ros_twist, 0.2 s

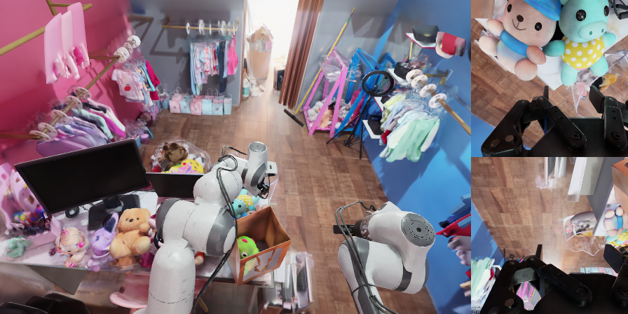R 348 -309 393, 46 -2 -89, 0 100 -2, 88. L 660 3 174, 12 -7 -99, 67 74 2, 62. Camera -89 80 1163, 70 4 -71, 8 -100 2

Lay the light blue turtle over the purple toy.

right_twist: {linear: {x: 0.000, y: 0.000, z: 0.000}, angular: {x: 0.00, y: 0.00, z: 0.00}}
right_gripper: {position: 0.088}
left_twist: {linear: {x: -0.004, y: 0.001, z: 0.000}, angular: {x: 0.00, y: 0.00, z: 0.00}}
left_gripper: {position: 0.062}
